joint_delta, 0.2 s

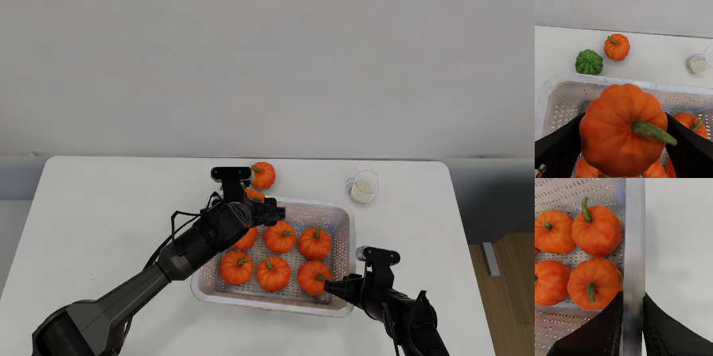R joints 10 66 -39 15 39 9, 263 -223 178, 49 23 -84, -6 -95 -29, 14. L joints -46 110 -103 19 58 -55, 391 -11 242, 54 -15 -83, -1 -98 17, 74. Camera 29 -49 1002, 50 1 -87, 4 -100 2

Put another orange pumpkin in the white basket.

R500500500500500500486 L459531474520519454459
